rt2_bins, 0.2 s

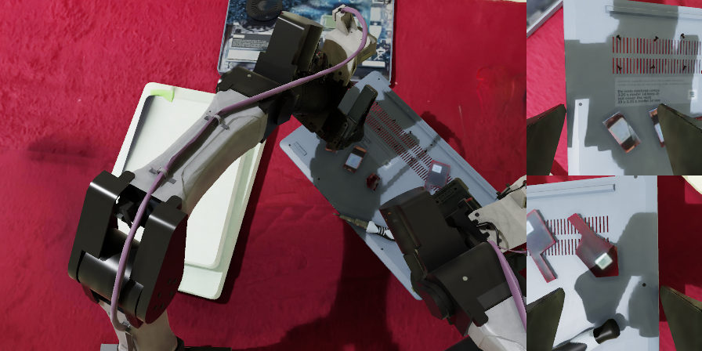R 196 -210 118, 55 -46 -69, -75 -63 -18, 87. L 385 -52 122, 32 -64 -70, -75 -62 22, 87. Camera 2 2 881, 35 8 -93, 3 -100 -7

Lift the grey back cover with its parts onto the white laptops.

0 129 131 124 130 130 136 0 125 130 131 125 129 132 0
